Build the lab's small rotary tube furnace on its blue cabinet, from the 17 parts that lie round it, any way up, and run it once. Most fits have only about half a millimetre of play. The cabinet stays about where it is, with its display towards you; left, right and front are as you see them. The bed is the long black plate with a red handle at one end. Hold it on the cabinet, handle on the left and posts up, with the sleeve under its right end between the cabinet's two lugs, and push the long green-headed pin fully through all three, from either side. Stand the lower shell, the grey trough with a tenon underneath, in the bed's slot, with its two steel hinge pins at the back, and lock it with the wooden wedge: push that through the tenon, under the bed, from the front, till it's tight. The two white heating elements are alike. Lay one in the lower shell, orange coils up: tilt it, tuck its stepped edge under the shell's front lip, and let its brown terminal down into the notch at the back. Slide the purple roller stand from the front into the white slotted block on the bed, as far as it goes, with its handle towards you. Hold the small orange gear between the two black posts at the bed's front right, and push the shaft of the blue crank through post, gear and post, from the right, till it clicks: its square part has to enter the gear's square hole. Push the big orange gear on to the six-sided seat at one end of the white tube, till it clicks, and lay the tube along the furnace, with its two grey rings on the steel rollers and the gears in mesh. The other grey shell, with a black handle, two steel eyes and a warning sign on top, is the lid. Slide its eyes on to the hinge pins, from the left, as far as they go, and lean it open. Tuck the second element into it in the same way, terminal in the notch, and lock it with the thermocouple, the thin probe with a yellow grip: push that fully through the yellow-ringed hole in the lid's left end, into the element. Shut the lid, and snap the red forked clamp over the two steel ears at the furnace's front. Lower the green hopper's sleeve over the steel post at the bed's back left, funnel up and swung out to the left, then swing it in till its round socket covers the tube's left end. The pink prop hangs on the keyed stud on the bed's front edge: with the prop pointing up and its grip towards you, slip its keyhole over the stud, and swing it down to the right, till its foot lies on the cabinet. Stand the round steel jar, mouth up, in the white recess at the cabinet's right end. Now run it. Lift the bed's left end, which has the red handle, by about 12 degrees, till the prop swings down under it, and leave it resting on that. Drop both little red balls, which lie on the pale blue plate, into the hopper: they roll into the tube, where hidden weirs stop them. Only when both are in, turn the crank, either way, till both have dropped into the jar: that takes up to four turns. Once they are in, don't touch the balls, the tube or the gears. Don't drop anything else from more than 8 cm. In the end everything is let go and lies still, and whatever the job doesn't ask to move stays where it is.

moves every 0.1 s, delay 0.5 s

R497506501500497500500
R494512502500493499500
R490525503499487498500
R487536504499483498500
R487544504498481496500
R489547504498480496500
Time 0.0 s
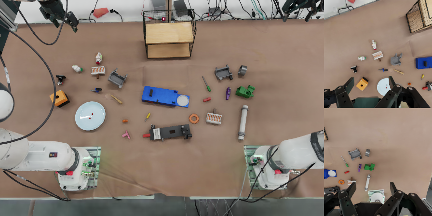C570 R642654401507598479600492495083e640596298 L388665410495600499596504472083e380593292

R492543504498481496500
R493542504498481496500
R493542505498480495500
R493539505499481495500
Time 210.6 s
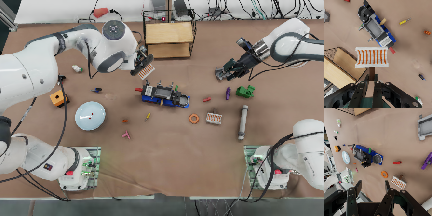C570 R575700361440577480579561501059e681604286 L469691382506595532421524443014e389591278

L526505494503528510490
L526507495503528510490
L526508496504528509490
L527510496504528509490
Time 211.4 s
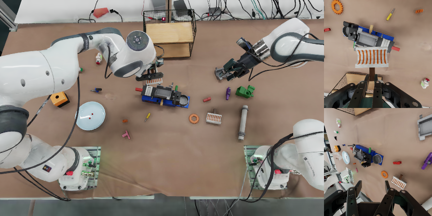C570 R575700361440577480579561501059e681604286 L486699377506595531401509493014e397594286

L521517498502505501490
L516513500
L511508501
L508505502
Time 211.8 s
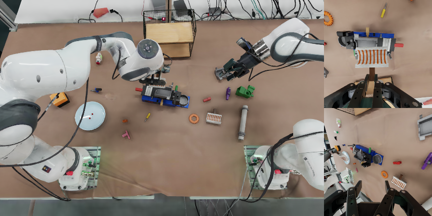C570 R575700361440577480579561501059e681604286 L494706376506594532401501516014e401597292

L505502502
L504499502
L502497503
L502496503
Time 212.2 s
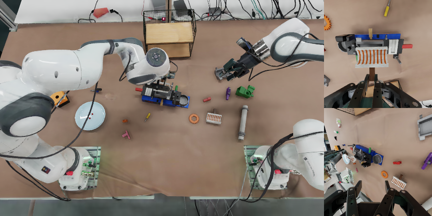C570 R575700361440577480579561501059e681604286 L500716374507595531402500522014e406601297

L501496503
L501497503
L501496502
L500494502
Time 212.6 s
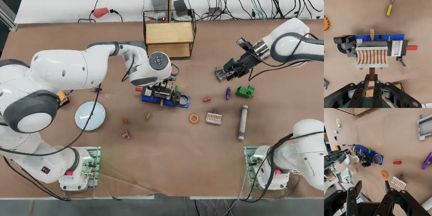C570 R575700361440577480579561501059e681604286 L501721373507595531402500522014e408603300

L500491503
L500489503
L500488503
L500488502
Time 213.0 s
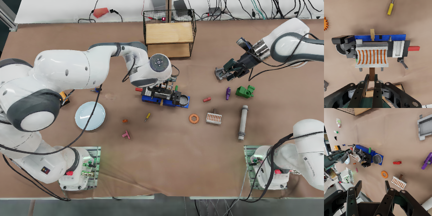C570 R575700361440577480579561501059e681604286 L502723373507595531402500522014e409603301

L499490501
L498491500
L497493499
L496497498
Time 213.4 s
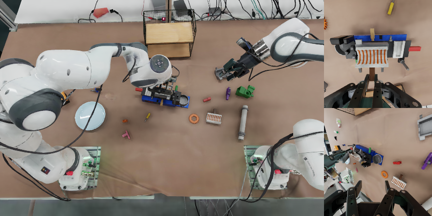C570 R575700361440577480579561501059e681604286 L502724374507595532402500522014e409604301

L495500498
L494503497
L494503497
L495503497
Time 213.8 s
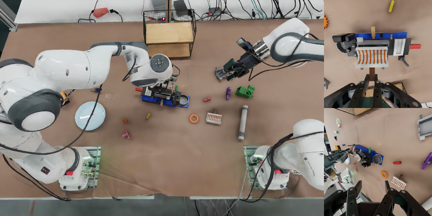C570 R575700361440577480579561501059e681604286 L503722374508594533402500522014e409604301

L497501498
L498499499
hold
hold
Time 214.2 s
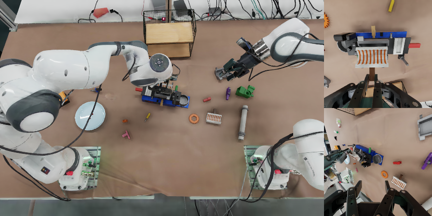C570 R575700361440577480579561501059e681604286 L503721374508594534402500522014e409603300

hold
hold
hold
hold
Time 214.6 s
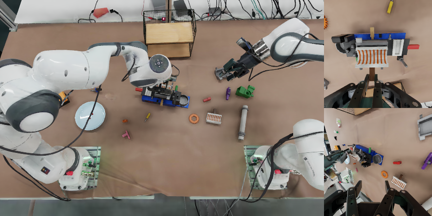C570 R575700360440577479579561501059e681604286 L502721374507594534402499522014e409603300

L501501500500500497490
L502501501500500494490
L503501501500500492490
L503500502500500490490
L502500503501500490490
L502499503501500489490
L502500502501500491490
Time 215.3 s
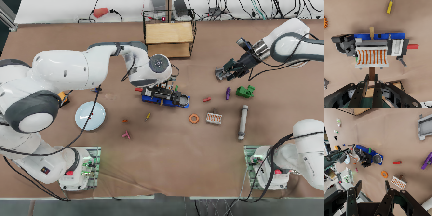C570 R575700360440577479579561501059e681604286 L501721374507594534402500522014e408603300

L501501502501500493490
L501502502500500495490
L502503502500500497490
L502503502
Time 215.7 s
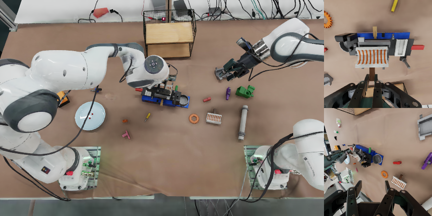C570 R575700360440577479579561501059e681604286 L502722374514593534403507522014e407602300

L503504503
L503505503
L503506503
L504507503500501497490
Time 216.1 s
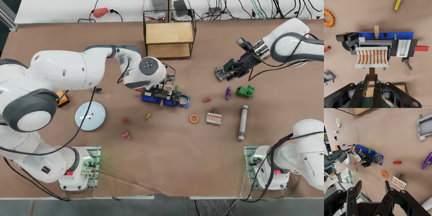C570 R575700360440577479579561501059e681604286 L502723374519592534403512521014e407602300

L505507503500501497490
L506507503500501497490
L506506503
L506505503
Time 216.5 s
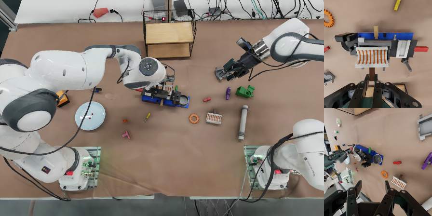C570 R575700360440577479579561501059e681604286 L502723374518592534403511521014e407602300

L507505503
L507505503
L506505503
L504505503
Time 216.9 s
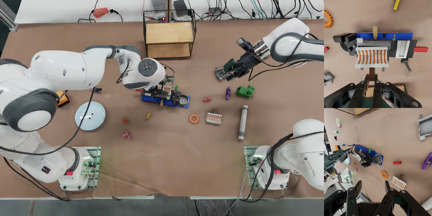C570 R575700360440577479579561501059e681604286 L501724374518592535403511521014e406602300

L503503502
L503501502
L503500501
L503500501
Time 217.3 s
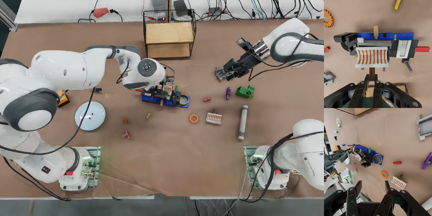C570 R575700360440577479579561501059e681604286 L502724374520592535403513522014e407602300

L502500501
L502500500
L502500500
L502500500
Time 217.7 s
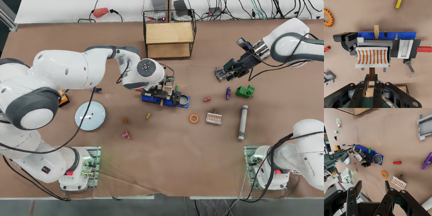C570 R575700360440577479579561501059e681604286 L502725374521591534403514522014e407603301

L500500501
L497500501
L495500502
L493500502
L492500502
L490500502
L489500503
L488500503
L487500502
L486500502
L486500502
L486501501
L486501501
